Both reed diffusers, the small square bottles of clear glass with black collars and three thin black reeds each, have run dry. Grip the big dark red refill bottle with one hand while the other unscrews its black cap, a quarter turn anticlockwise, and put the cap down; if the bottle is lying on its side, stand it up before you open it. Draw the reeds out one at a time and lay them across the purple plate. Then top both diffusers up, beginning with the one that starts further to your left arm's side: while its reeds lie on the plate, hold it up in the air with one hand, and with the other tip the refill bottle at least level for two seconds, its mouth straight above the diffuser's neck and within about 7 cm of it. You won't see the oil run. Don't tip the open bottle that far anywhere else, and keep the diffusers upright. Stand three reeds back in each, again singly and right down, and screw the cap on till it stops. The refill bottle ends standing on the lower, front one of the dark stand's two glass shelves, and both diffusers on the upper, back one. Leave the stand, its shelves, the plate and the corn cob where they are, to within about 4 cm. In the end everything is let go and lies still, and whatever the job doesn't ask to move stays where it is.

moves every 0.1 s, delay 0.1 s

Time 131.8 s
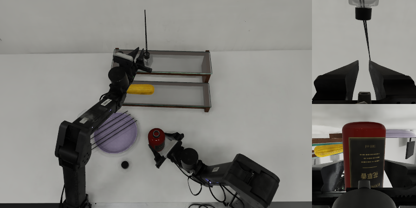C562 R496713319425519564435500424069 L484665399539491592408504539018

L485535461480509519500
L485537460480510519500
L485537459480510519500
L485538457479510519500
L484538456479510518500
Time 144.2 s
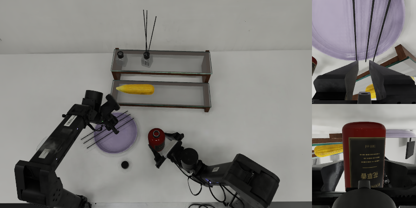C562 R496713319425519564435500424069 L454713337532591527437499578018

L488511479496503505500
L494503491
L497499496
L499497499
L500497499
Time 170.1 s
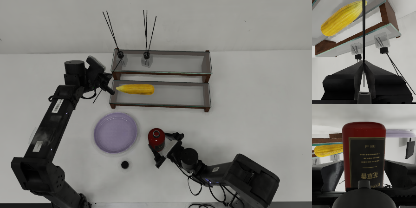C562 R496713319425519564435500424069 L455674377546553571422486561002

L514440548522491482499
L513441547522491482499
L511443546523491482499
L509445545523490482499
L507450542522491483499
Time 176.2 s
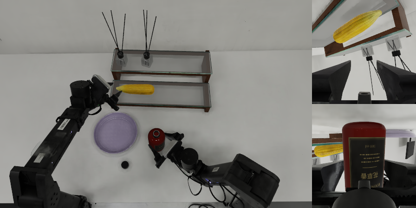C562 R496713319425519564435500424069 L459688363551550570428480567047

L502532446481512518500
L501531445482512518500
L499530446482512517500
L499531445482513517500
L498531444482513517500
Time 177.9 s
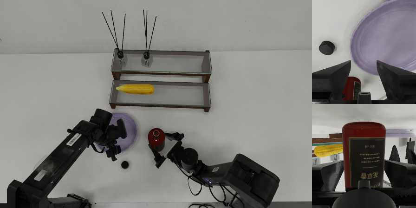C562 R496713319425519564435500424069 L459717313526596511465499594047

L500500498
hold
hold
hold
hold
L502498491
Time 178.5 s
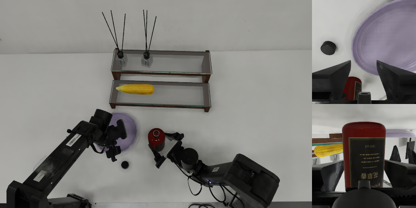C562 R496713319425519564435500424069 L459717312527596510465500594047

L504496483
L508497468
L509500458
L508513459
L507523466
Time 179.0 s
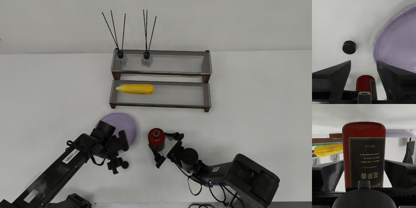C562 R496713319425519564435500424069 L462716299528595510467500594047

L506526484
L507522500
L506518508503498500500
L505515507
L504507506502500500460
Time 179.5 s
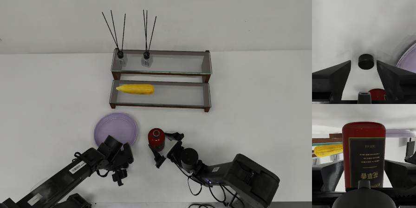C562 R496713319425519564435500424069 L465727292527596509466501594047

L502502504502500500460
L500501503502500500466
L500501503502500500471
L500501503501500501471
L500501503501500501471
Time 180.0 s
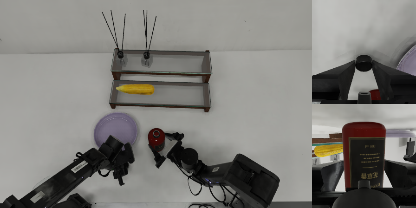C562 R496713319425519564435500424069 L466728293528596510466500594031

L499501502
hold
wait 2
L499492501
L499483501
L503469503500493500490
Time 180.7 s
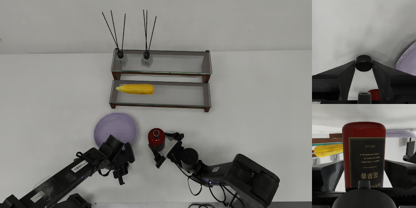C562 R496713319425519564435500424069 L466727293527596511466499594031

L506461505498487499490
L510460510497479499490
L512463512497474500490
L514466514497471500490
L514467516497470500490
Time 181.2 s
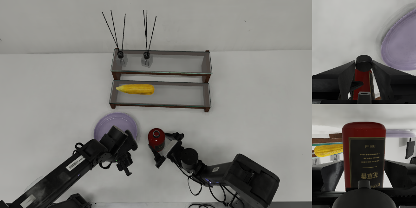C562 R496713319425519564435500424069 L471710299524595518443499582031

L515468516497469499490
L515468515497469499490
L515469514498470499490
L515470514498470500490
L516472512498469500490
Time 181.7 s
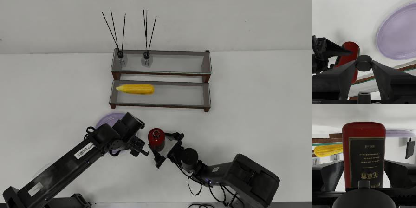C562 R496713319425519564435500424069 L480695308517595525413502550031

L517473511499469500490
L519477509499469500490
L521479509499470500490
L524485507500471501490
L525490505500471501490
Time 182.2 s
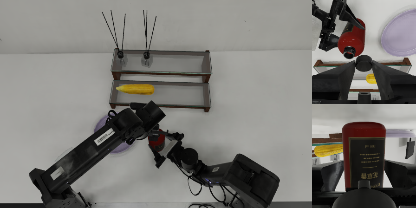C562 R496713319425519564435500424069 L493683315507595530400505508031

L519503502500476502490
L512512501500480502490
L504514501501488502490
L499512501501494501490
L497505502
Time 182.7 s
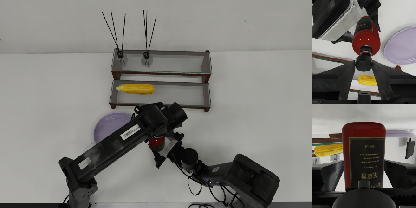C562 R496713319425519564435500424069 L501687316497595530402504480031

L498499502
L497498501
L496498501
L497498501
L497498501
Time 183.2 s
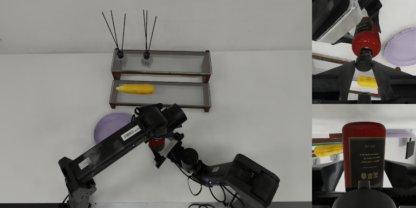C562 R496713319425519564435500424069 L501688316498595530402504479031

L497499501
L497500500
hold
hold
hold
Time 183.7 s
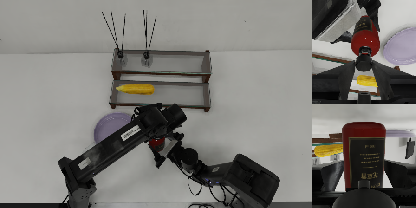C562 R496713319425519564435500424069 L501687317497595531402503478031

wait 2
L500503500
L500507500499500501490
L502509501
L502509502499500501490
L502510501
L501510500499500501490
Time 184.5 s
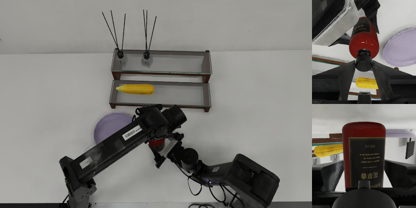C562 R496713319425519564435500424069 L500690317495595530402502478031

L501508500499507501490
L502505500499514500490
L502505500499525501490
L503506500499532501490
L503506500499544501490
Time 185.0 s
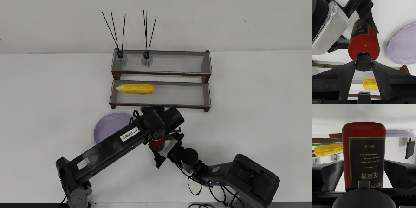C562 R496713319425519564435500424069 L500692316500595530400501497031

L503505499499552501490
L503504499500559501490
L503502499500562501490
L503502499500564501490
L503502498500564500490
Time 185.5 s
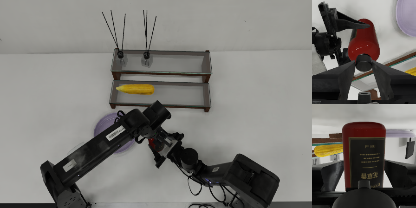C562 R496713319425519563435500424069 L500693316521596521429500570031

L503502498501562500490
L502502498501560500490
L502502498501549500490
L502502498500539499490
L501502499501526500490
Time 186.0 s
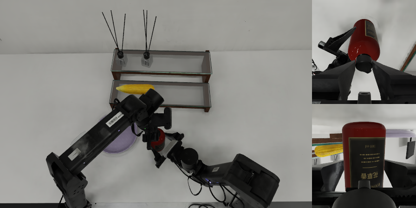C562 R497713320426519565434500425069 L500693316529596499503500600031

R496500496500497500490 L499502496500520500490
R496500495500496500490 L499502496500513501490
R496500496500497500490 L499502496499508500490
R497500497 L499502496499506500490
R497500497 L500502496499505500490
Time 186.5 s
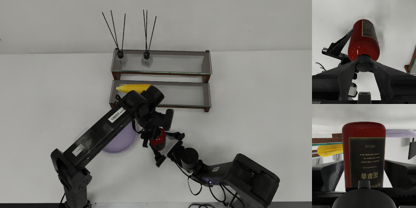C562 R497713320427519565433500425069 L500693317529596495520499598031

R497500497 L500502496500505500490
R498500498 L500502497500504500490
R498500498 L501502498
L501502498
L501502499
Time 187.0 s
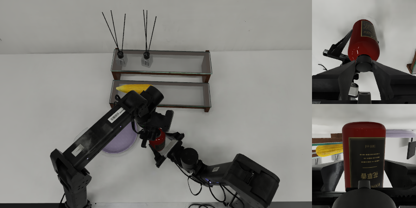C562 R497713320426519565434500425069 L499693316529596494524499597031

L501502499
L501502499
L501501499
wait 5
L501501499499500500528
L501501500499500500528
L501500500499499500523
R506500507500504500490 L501497503500497499505
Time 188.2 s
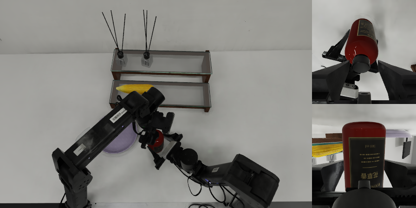C562 R495713318423519561438500422069 L499695315527596492527500596055

R507500508500505500490 L500496503500497499500
R506500507500504500490 L500496502501497499500
R505500506500504500490 L500497502
R505500505500503500490 L501497502
R504500504 L501498501
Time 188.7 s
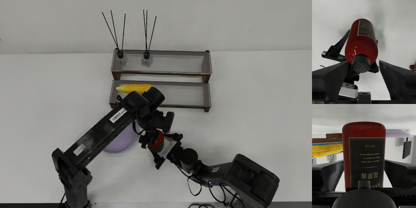C562 R495713318424519562437500422069 L499694315527596493525500597057

R502500503 L499490501501500498500
L498482501502500497500
L496473500503500496500
L496470499503501495500
L493478500501495496500
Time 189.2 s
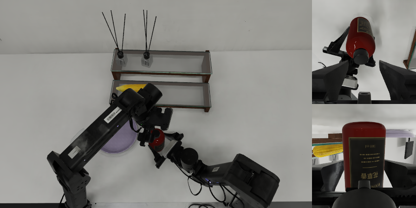C562 R496713319425519563436500423069 L498687317531595498523495597057

L490488501500488497500
L485497503499481497500
L483499507500476497500
L480500511501474496500
L479500512501473496500
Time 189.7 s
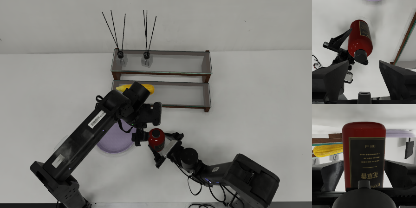C562 R496713319425519563436500423069 L492683318535594506499494600057

R500494499 L478500512501472496500
R500489499 L479500512501472496500
R500477499 L478500512501473496500
R497465500 L477501513502473495500
R497452502503500503490 L476501512502472495500
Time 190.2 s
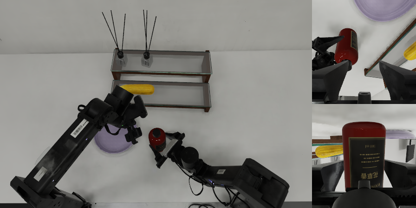C562 R497710319426523563435500424069 L481684321534592521458494591057

R497448503503501503490 L476501513502472495500
R508456524502505502490 L476501513502472495500
R518464544502510502490 L475501513502473496500
R527471557502513502490 L475501512503473496500
R526471558503512502490 L474501512503473496500
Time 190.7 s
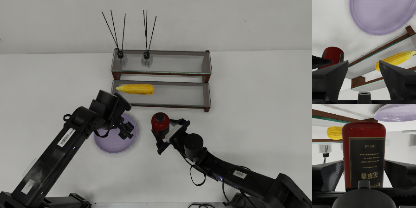C562 R502694331434523571427500432069 L469685325527589536424497565057

R524471557503511502490 L476501511503476496500
R523472555504510502490 L477501511503479496500
R523476554504510502490 L481501510503485497500
R523478554504510502490 L484501509503489498500
R523480553504509502490 L491499506502494499500
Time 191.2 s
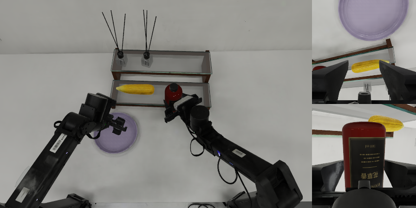C562 R516688359452524584413500450069 L459687329519587545407501538057

R523480553504509502490 L496498504502497500500
R516489540504507502490 L499498503
R508498526505505502490 L499498503
R500509512505502502490 L499497503
R496511506505499503490 L499498503
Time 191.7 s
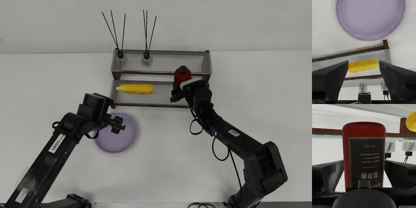C562 R526690378465525590407501464069 L457687329518587546406501535057

R495507502506498503490 L500498502
R495505502506498503490
R495501502506498503490
R495501502506498503490
R495500502506498503490
